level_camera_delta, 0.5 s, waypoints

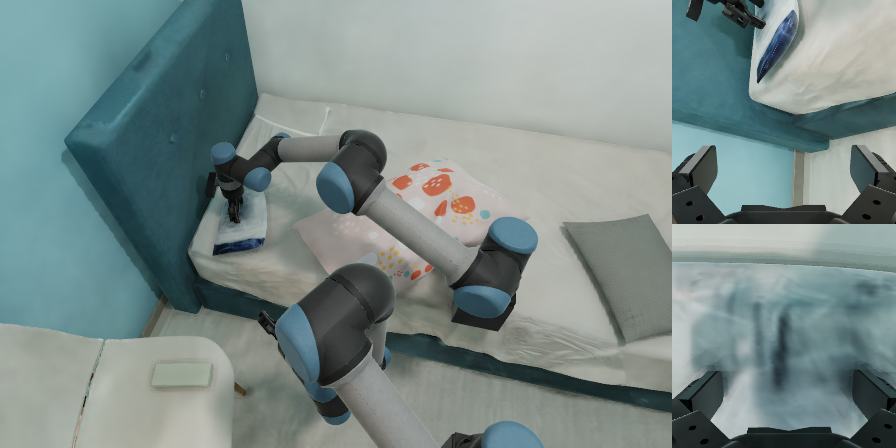R -349 1239 999, 0 100 0, 0 0 100, 85. L -173 1132 530, -51 45 74, 60 79 -7, 85. Camera 1679, 0 80 61, 100 0 0

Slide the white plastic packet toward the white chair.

R504504453500505500501 L488522520504508507500
